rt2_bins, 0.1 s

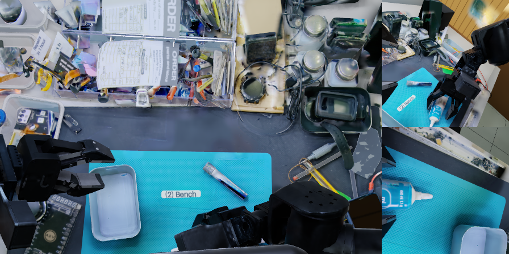R 182 -15 19, -12 45 -89, 97 26 0, 64. L 292 143 242, 5 -84 -54, -61 40 -68, 45. Camera 132 16 1118, 24 -1 -97, -5 -100 0

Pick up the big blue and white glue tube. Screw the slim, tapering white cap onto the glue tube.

0 128 129 139 129 128 128 102 128 128 128 128 128 128 146
